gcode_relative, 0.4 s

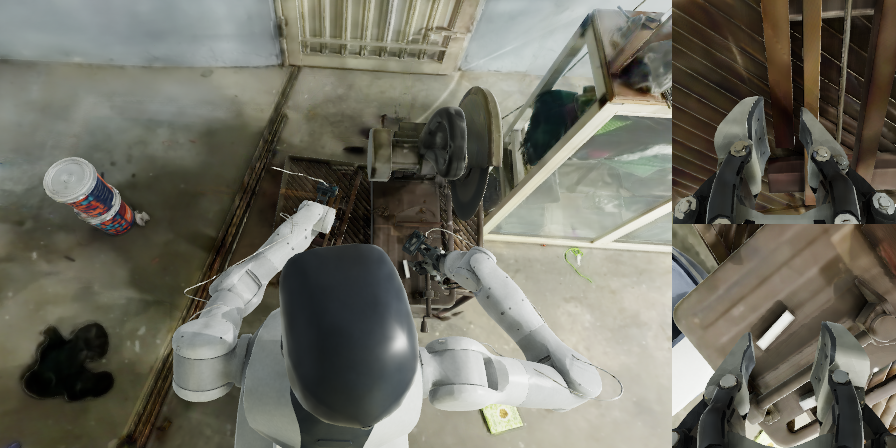R 347 -242 149, 34 48 -81, 82 -57 0, 46. L 503 52 43, 35 -9 -93, -24 -97 0, 24. Camera -25 8 1343, 37 0 -93, 6 -100 2

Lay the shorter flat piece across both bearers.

T1 G91 G1 X0.0 Y0.0 Z0.0 A0.0 B0.0 C0.0 S46.5
T2 G91 G1 X-21.2 Y39.4 Z43.5 A-0.6 B-2.7 C0.2 S22.7
